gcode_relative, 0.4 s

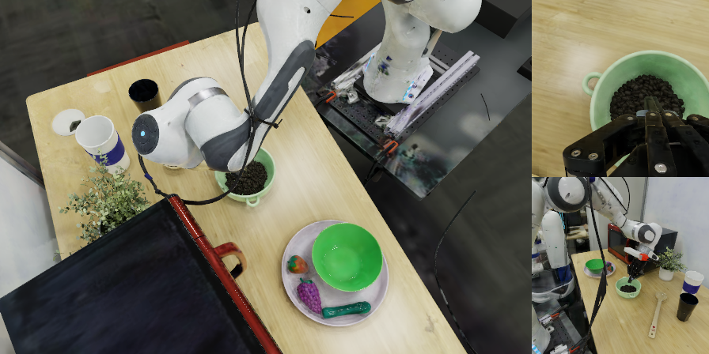R 522 -56 88, -53 4 -85, 7 100 0, 0. Camera 795 338 940, -30 -34 -89, -74 68 -1

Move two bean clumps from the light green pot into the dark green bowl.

G91 G1 X-8.0 Y15.5 Z-9.1 A0.0 B0.1 C-14.3 S0.0
